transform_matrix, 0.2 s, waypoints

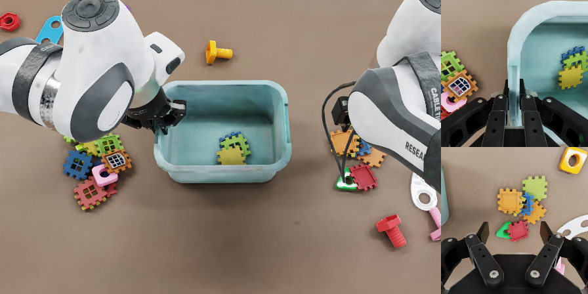R 513 -256 121, -1 -3 -100, 20 -98 2, 78. L 489 130 101, 1 -12 -99, 7 -99 12, 14. Camera 150 0 856, 38 2 -93, 6 -100 1
right matrix: 0.979 0.205 -0.008 0.513 0.205 -0.978 -0.027 -0.256 -0.013 0.024 -1.000 0.121; gripper: 0.078
left matrix: 0.997 0.070 0.013 0.489 0.071 -0.990 -0.120 0.130 0.005 0.121 -0.993 0.101; gripper: 0.014

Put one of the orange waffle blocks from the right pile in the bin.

right matrix: 0.981 0.191 0.035 0.527 0.194 -0.958 -0.211 -0.237 -0.007 0.214 -0.977 0.071; gripper: 0.077
left matrix: 0.998 0.069 0.013 0.489 0.070 -0.990 -0.120 0.130 0.005 0.121 -0.993 0.101; gripper: 0.000
